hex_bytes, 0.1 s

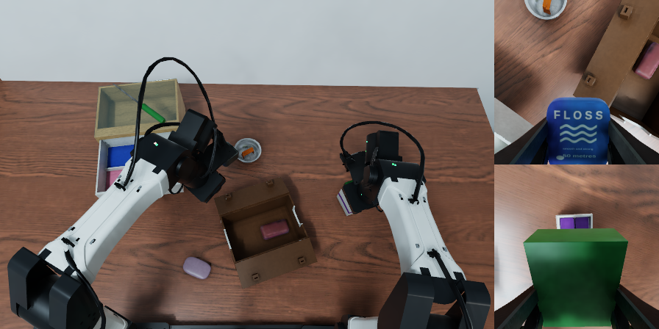R 275 753 296, 13 97 23, 93 -19 30, 51. L -91 695 310, 23 95 22, 72 -1 -70, 44. Camera 879, -1 89 46, 100 1 0

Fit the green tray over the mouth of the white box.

8168138487FF80D80CE1C7D87507D5831800769FFF
